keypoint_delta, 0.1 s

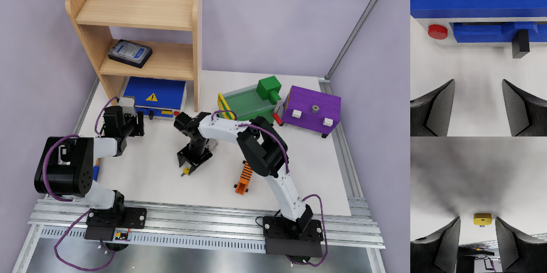R -56 876 390, -15 98 -14, 74 2 -67, 46. L -274 824 565, 9 50 86, 99 1 -11, 60. Camera 888, 2 85 52, 100 -2 0

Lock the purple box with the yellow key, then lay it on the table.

R502518496539501466472499528 L500500500505500500496500501
